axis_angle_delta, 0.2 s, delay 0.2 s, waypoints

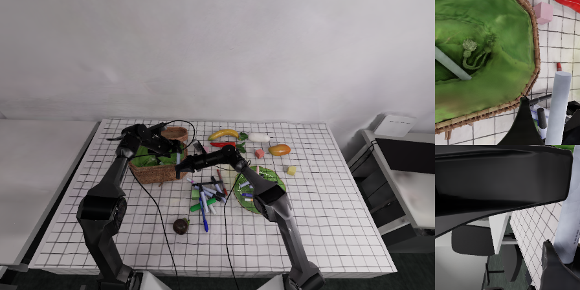R 391 154 167, -18 95 -27, 22 -23 -95, 15. L 451 179 198, 30 -42 -86, 1 -90 44, 53. Camera -65 10 894, 63 -2 -78, 1 -100 3

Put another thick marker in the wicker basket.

right position: 0.0 -0.1 -0.1; rotation: -0.77 0.06 -0.64 0.3; gripper: 0.0
left position: 0.5 -1.1 -1.3; rotation: -0.75 -0.30 -0.59 1.2; gripper: 5.3
